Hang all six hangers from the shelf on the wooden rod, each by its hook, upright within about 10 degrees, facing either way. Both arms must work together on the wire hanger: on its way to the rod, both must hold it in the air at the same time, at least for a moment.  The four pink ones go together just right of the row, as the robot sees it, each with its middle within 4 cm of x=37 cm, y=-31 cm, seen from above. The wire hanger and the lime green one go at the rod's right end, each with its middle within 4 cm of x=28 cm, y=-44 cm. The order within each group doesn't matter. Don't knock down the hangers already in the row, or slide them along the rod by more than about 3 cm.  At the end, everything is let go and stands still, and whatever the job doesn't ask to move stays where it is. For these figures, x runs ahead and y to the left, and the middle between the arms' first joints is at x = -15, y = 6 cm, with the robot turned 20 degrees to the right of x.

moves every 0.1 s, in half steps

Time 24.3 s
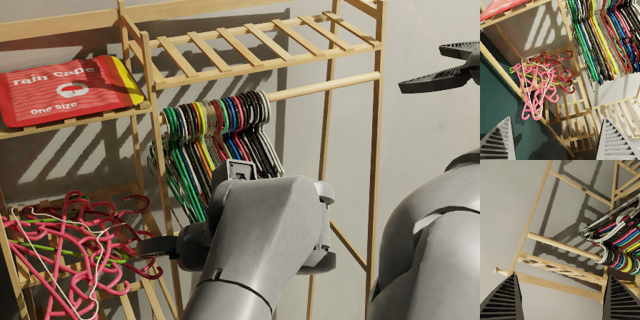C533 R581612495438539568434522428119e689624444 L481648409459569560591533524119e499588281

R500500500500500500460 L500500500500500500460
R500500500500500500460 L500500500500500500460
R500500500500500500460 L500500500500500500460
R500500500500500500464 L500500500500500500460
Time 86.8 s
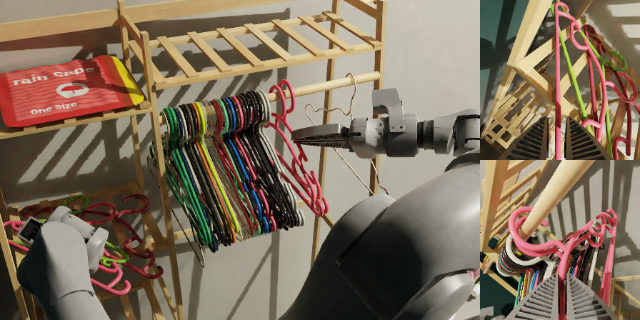C533 R527657516408524532538574555008e649662424 L424705459479578559549456576023e476629336

R501500498 L495502505
R502502501496500499493 L494502507
R502504501 L496502507
R502502501 L497502505
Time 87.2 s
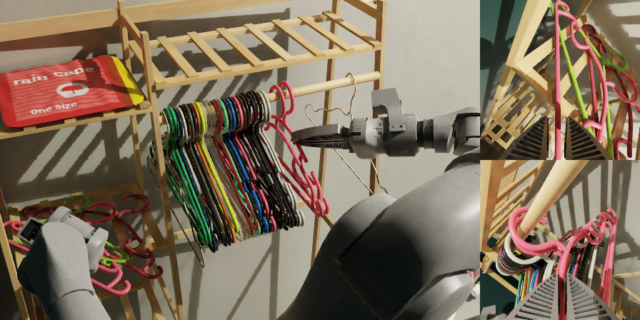C533 R527658515408525531539575553008e649662425 L424706460479578559549456576023e476629337

R502504501496500499493 L495502505
R502504501 L495504505
R502502501497500497493 L494502507
R502502499 L497502505
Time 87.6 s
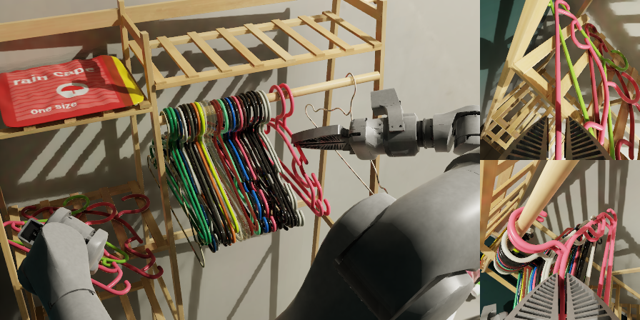C533 R527659515409527530540576552008e649662426 L423707461479578559549456576023e476630338

R502502501498502499493 L497502505
R500502500 L497502505
L495500505
L495498503
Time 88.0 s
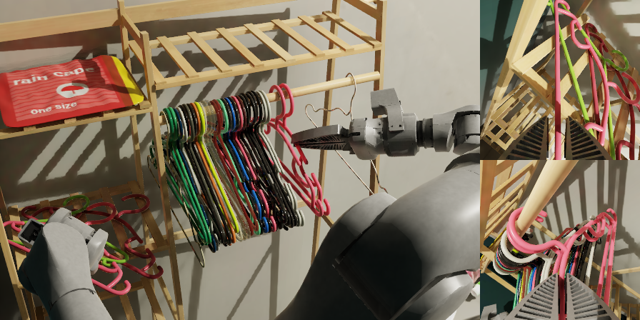C533 R527659515409528530540576551008e648662426 L423707461479578559548456576023e476630338

L498498501
L498500501
L498500501
L498500501
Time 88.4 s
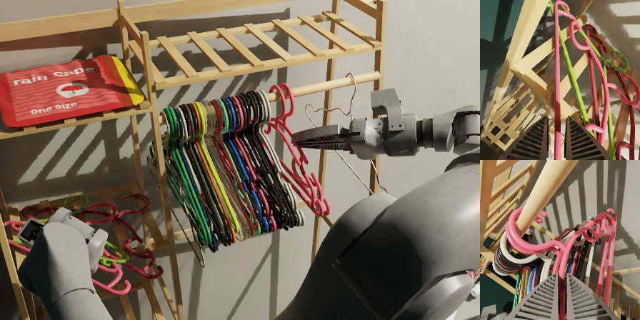C533 R527659515409528531540576551008e648662426 L423707461479578559549456576023e476630339

hold
hold
R501502498498498499531 L500500500500502500477
R501502498498498499531 L500500500500502500477
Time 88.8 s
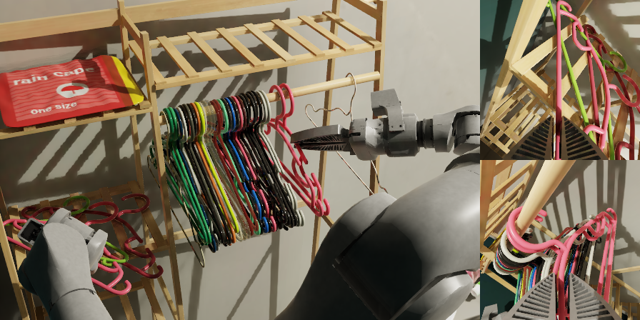C533 R527660515409528530540577550025e648662425 L423707462479578559549456575009e476630339

R501500502500500500522 L501500498500500500492
R499496502 L500500500500500500492
R499496502 L498500499500500500492
R501498504
